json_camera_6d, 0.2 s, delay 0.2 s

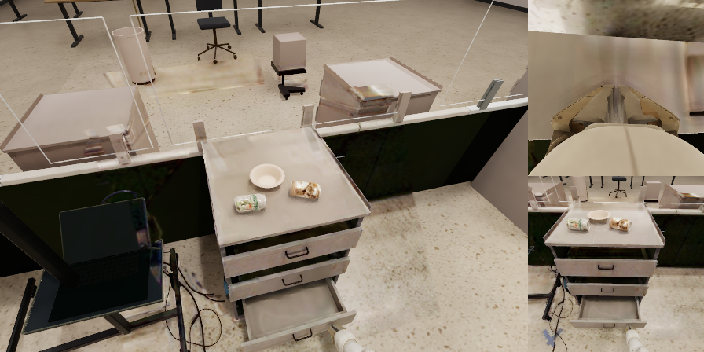R 329 736 1279, -32 -4 95, -92 27 -30, 0. Camera 1550, 0 -72 -69
{"arm": {"position": [0.329, 0.736, 1.279], "rotation": [0.245, 0.961, 0.125, -0.916, 0.272, -0.296], "gripper": 0.000}}

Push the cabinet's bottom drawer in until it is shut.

{"arm": {"position": [0.317, 0.693, 1.319], "rotation": [0.250, 0.959, 0.134, -0.915, 0.279, -0.293], "gripper": 0.000}}
